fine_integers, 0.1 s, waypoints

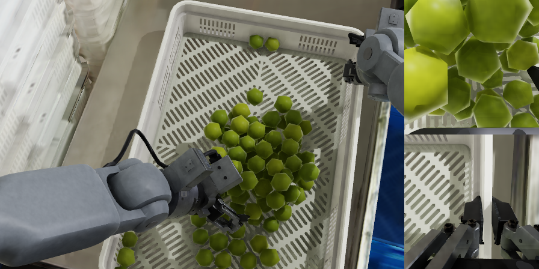R 717 -323 72, 41 -12 -91, -28 -96 0, 11. L 503 -57 59, 25 -56 -79, -91 -42 1, 98. Camera 116 33 1101, 44 -3 -90, -7 -100 0
71690,-32316,7245,29743,-4251,6635,1110,50298,-5653,5929,22549,-14420,7693,9840

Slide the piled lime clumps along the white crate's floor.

71593,-32305,7147,29732,-4172,6593,0,52033,-7028,5800,22989,-14474,7269,9840
